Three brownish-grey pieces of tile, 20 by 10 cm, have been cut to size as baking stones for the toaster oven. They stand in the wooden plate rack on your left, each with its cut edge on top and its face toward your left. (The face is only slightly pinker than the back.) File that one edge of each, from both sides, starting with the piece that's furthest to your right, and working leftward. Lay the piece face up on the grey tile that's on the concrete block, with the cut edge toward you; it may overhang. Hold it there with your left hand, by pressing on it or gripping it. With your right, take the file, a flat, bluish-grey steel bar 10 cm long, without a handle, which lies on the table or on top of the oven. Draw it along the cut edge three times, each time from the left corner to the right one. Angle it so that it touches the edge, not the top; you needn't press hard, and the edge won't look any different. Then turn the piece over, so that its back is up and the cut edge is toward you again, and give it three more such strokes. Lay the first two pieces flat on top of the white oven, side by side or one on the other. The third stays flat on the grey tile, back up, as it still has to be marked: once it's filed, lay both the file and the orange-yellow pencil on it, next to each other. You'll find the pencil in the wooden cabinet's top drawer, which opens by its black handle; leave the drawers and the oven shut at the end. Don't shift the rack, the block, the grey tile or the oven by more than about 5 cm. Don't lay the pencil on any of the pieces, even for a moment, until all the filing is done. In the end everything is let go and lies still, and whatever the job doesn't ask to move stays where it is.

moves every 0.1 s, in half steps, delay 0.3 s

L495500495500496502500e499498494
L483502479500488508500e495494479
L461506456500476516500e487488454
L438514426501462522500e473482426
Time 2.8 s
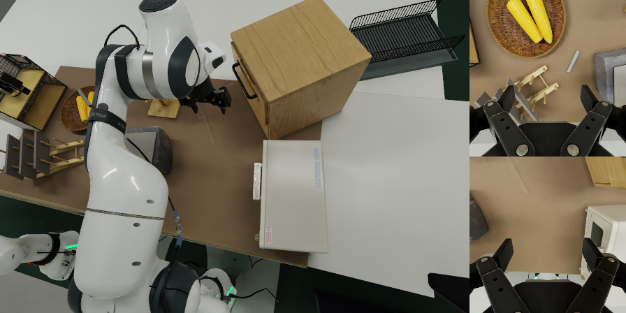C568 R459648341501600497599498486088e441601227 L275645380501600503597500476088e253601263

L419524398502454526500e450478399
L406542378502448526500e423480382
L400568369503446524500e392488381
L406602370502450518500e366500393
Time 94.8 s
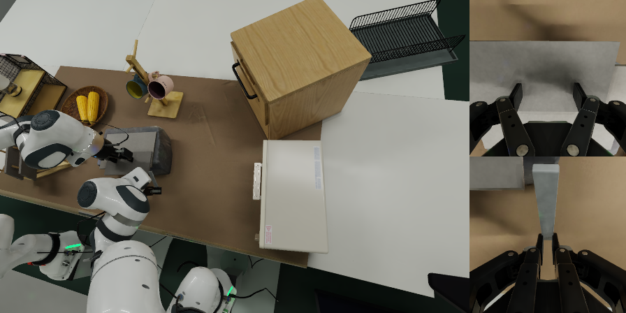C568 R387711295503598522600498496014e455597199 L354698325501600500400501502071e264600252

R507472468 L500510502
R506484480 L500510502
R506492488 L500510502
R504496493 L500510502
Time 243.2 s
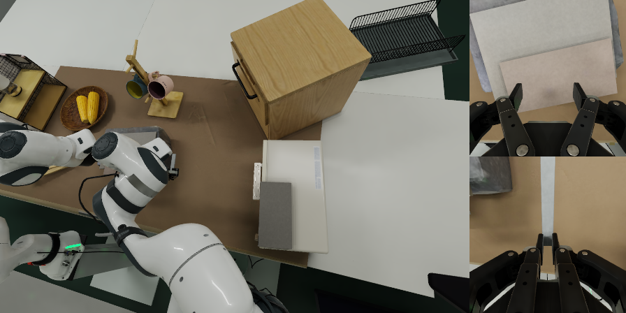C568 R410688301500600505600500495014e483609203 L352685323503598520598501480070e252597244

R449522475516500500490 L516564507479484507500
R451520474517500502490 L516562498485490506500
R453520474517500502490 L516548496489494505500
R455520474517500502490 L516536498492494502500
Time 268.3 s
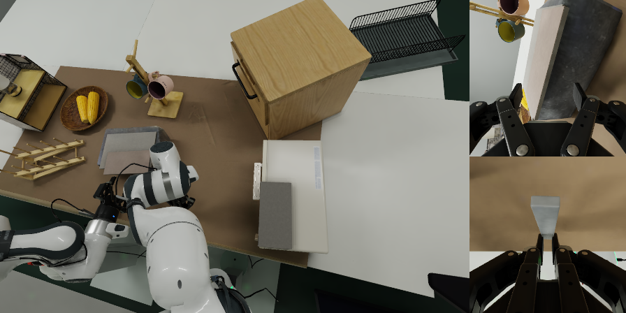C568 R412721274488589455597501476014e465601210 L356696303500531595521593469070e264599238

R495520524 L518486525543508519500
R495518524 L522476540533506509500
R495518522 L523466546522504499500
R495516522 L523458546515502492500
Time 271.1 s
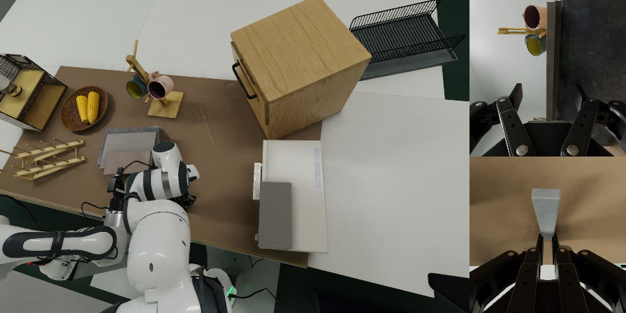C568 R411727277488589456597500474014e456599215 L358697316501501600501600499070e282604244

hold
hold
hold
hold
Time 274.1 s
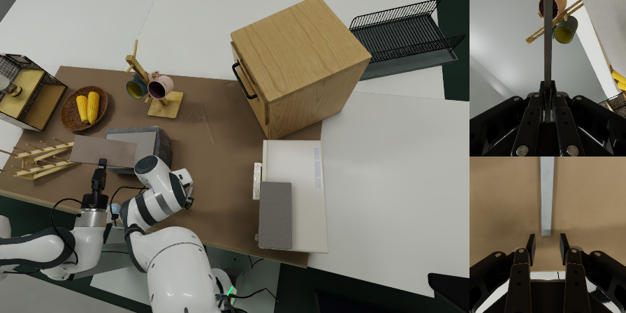C568 R412722279496598480597499476034e470601201 L357665315502497600438578503009e259598237

R489504488522504497500 L505500503497496646491
R491506490516504498500 L503500505497496646491
R493510489512504499500 L503500503497496646491
R494512491508506500500 L503498503497496646491
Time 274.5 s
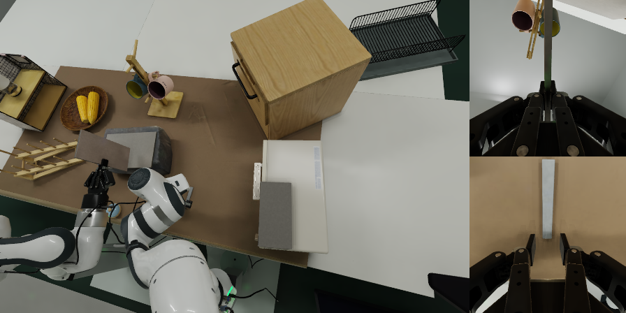C568 R412722279499600492597499476034e472602196 L357666315502498600402518503009e259598237

R494514493506506501500 L503498503498498648491
R494514493504506501500 L503498503498498648491
R495514495 L503496503498498648491
R497512497 L502526501499498617491
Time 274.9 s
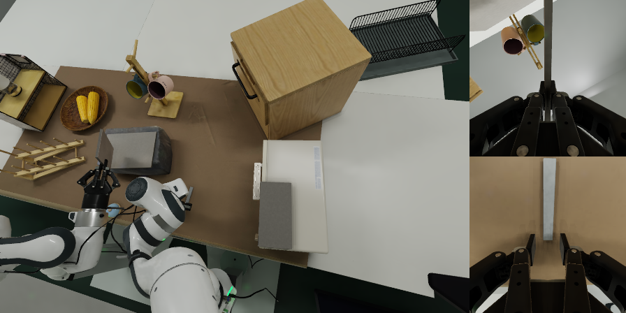C568 R412724278500600499597499476034e472603193 L357666315502498600415447501009e259598237

R497512497 L504556501498500587491
R500512498 L504568501497500556491
R500512498 L508586500497500548491
R500512498 L513590501498500544491
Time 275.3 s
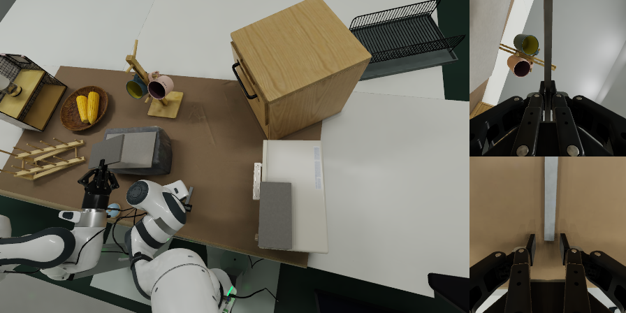C568 R411725278500600500597501476034e472603193 L357667315502498600465406499009e259598237

R500512500 L515582503499500539491
R502512500 L517572504500500529491
R502512500e501500512 L516560507503500520491
R502512500e501500512 L516548507504500516491
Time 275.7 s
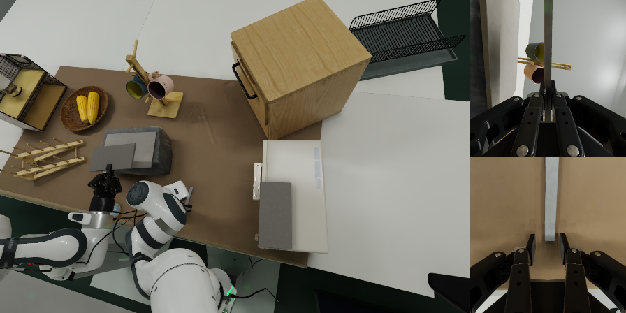C568 R411726278499600500597501476034e472603193 L355680314503501600487401501009e264599239

R498510499 L516538509505498511491
R493508497 L516528509506498507491
R491508496 L518522508505498503491
R491508496 L518518508
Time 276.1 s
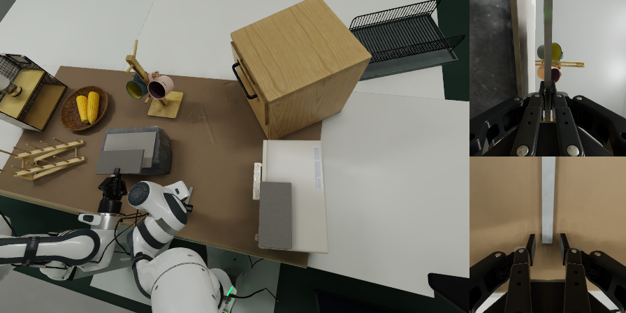C568 R412727278500600501597500475034e472603193 L355690313504502600497400502009e271600240

R493506497 L521516510
R496506499 L521514510
R498506500 L521514510
R500506502 L521512510
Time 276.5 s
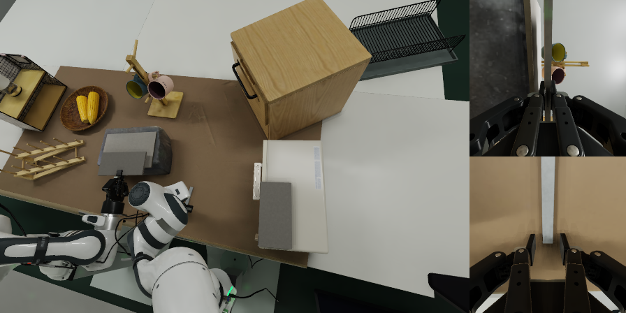C568 R411727278500600501597500474034e472603194 L355694313504502600500400502009e275601241

R500504502 L521508510
L521504510
L519500510
L519498510
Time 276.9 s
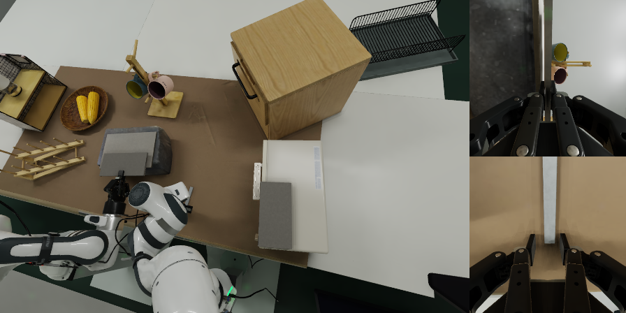C568 R411728278500600500596500473034e472602195 L355696313504502600500400502009e277602242

L516498509
L512502507
L507502503
hold
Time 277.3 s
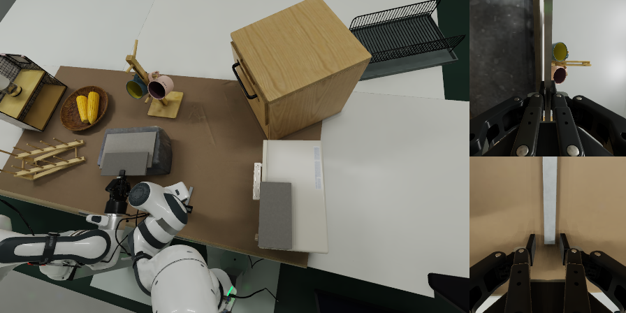C568 R411728278500600500596500473034e471602195 L356696314503501600499400501009e278603242

hold
hold
L496498499
L496498501
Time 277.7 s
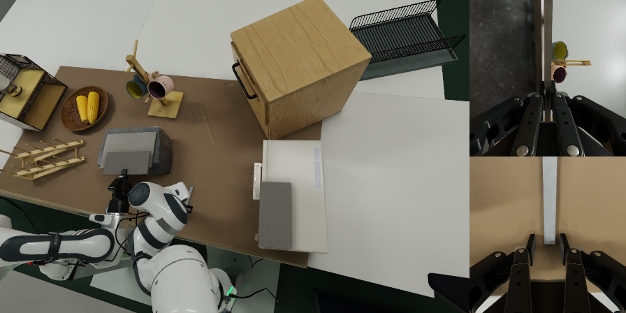C568 R411728278500600500596500473034e471602195 L358697314503500600500400500009e280604242

L496498501
L496498501
L496498501
L496498499
L496498499
R500498502500498500466 L496496499500500502540
R500498502500498500466 L496496499500500502540
R500498502500498500466 L496496499500500502540
R500498500500498500483 L498498499499502502540
R500498500500498500487 L498502499499502502538
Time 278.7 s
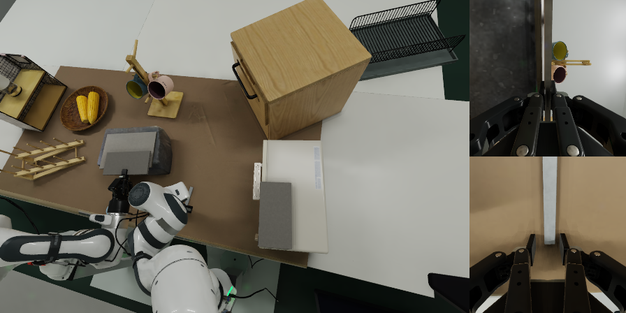C568 R411728278500600500596500473026e471602195 L358697314503500600499400500014e280604242

R500498500500498500487 L498506499499502502526
R500484500500498500487 L499506467494502499513
R500470500 L500504438491502496500
R502464500 L499502426488500494500
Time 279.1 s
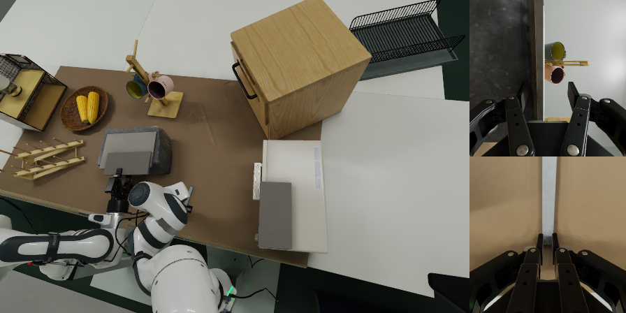C568 R411728278500600500596500473014e471602195 L358695314502499600499400499063e280603242

R503452493 L496494439477498483500
R504444489 L493486463469496474500
R503436487 L491480486459492466500
R503432487 L489476498456490461500
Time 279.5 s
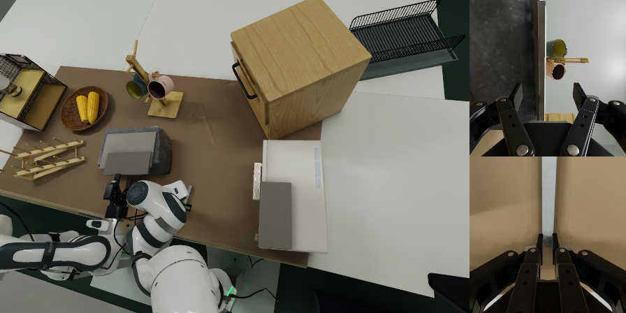C568 R411726279500600501597500474014e472603194 L358695308504501600498400501070e277603240

R503430485 L489476507454488459500
R505430485497504503490 L488480509454488459500
R504430483494504501490 L490484509454486459500
R506432482494504501490e536526469 L491488506454484461500
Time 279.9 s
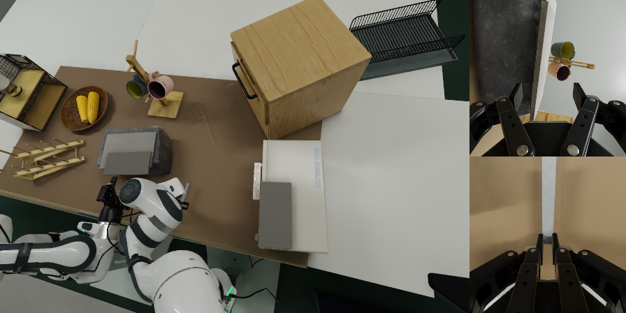C568 R410718280501600502597500475014e476605191 L359692304503516599484403517070e268600238

R504432483e532524472 L493490506454480461500
R504432483 L496492507455478463500
R501432485 L501492512455478463500
R500434490497500503490 L506492515455476465500
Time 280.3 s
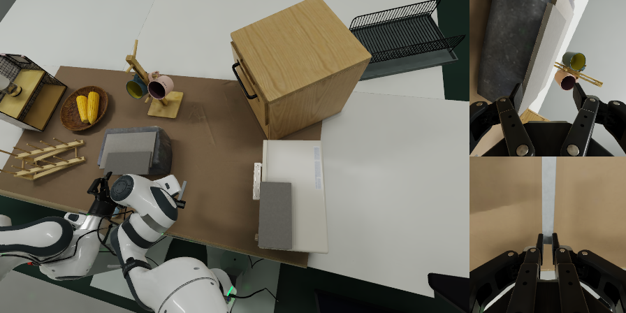C568 R411710280501600502597500475014e480607188 L357688306502536593465413535070e256598237

R502438500496498501490 L508492519455476467500
R501440506494494501490 L510494518456476469500
R504448516494492501490 L513494522456474471500
R503454524492490502490 L513496522456474471500
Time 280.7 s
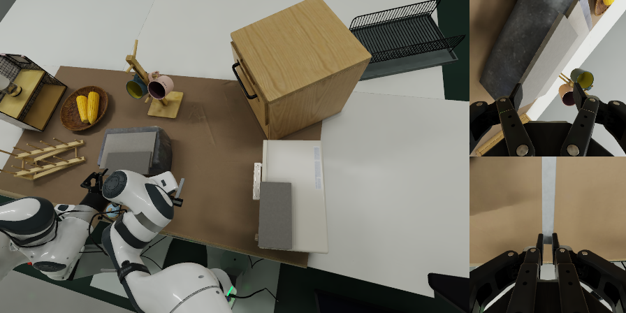C568 R411701281501600503597500474014e482609186 L355686308500555584446430546070e248597237

R505466532492490500490 L514496525459474473500
R507474537492490500490 L515496527459472473500
R508480541491488498490 L513498528459472475500
R508482543491488498490 L513498530457470475500
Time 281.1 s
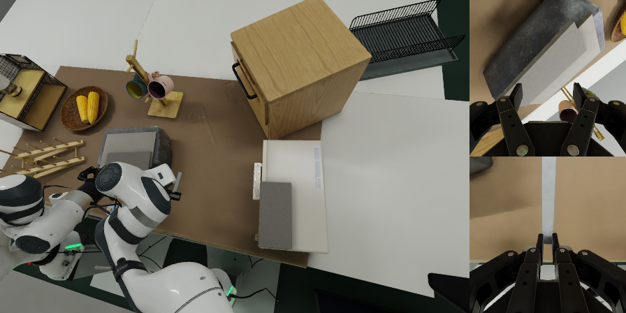C568 R412694285500600504598501478014e482609187 L354686310500571571430449551070e245597238

R508484545491488498490 L514500532458470477500
R509484547491488498490 L516500533458468479500
R503484547494488499490 L518502535461466482500
R499484548494488499490 L521504538461464484500
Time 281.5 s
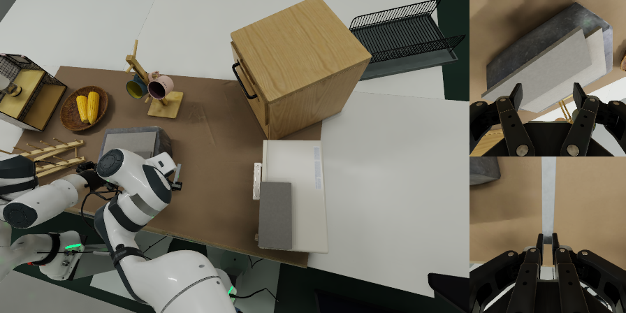C568 R413691293499600504599501484014e480607191 L353686313500584554417469547070e244597240

R482486539498488499490 L522506540460464489500
R470490532502486500490 L520508541459462491500
R456496512506490501490 L515506540460462495500
R450504497510492500490 L515506540458462497500
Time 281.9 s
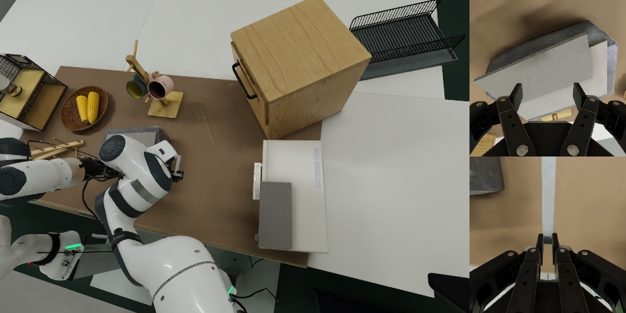C568 R415690300500600504600500491014e477605197 L352686316502593537408488537070e245597242

R449508483510496500490 L515508540459462501500
R450512471512498499490 L518512541459460501500
R453516464513502501490 L521530536468470503500
R456516459513504501490 L521548530476478503500
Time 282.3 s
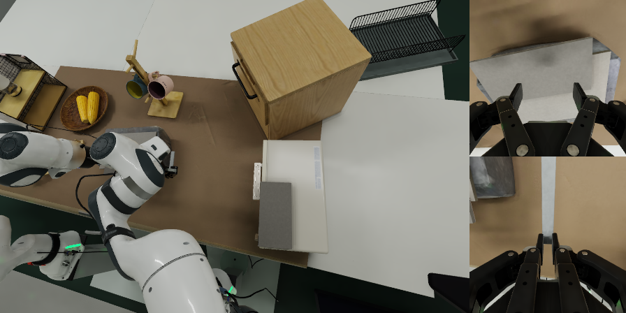C568 R409689303501600507600500497014e474604199 L352687320502598517402499520070e250597246

R459516456513504503490 L521554520485488506500
R461514454513504503490 L520550514491492504500
R462512453513504503490e512506464 L520536514495496503500
R462512453515504505490e510506463 L520526516
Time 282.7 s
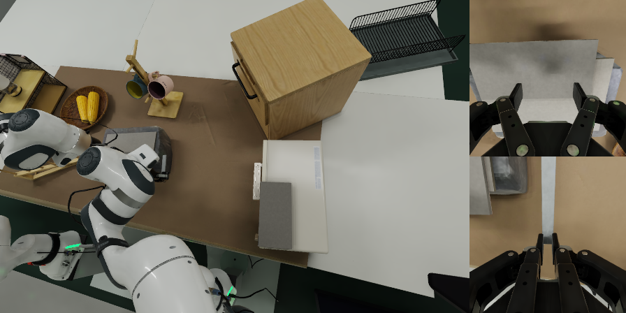C568 R401691300502599513600498499014e473603199 L351691324501600503400501506070e257598249

R468510458515506503490 L521520518
R474510461513506503490 L521518518
R480510466511506504490 L521516518
R490506476507506504490 L520514516
